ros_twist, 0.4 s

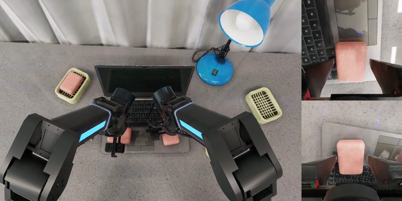R 339 -86 33, 0 1 -100, -15 99 1, 69. L 337 84 33, -1 -1 -100, -100 10 0, 69. Camera 152 -3 844, 36 -2 -93, -2 -100 2

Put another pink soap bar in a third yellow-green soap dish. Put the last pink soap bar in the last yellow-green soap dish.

right_twist: {linear: {x: 0.002, y: -0.002, z: -0.002}, angular: {x: -0.01, y: 0.00, z: 0.01}}
right_gripper: {position: 0.070}
left_twist: {linear: {x: 0.000, y: 0.000, z: -0.002}, angular: {x: 0.00, y: 0.00, z: 0.00}}
left_gripper: {position: 0.070}
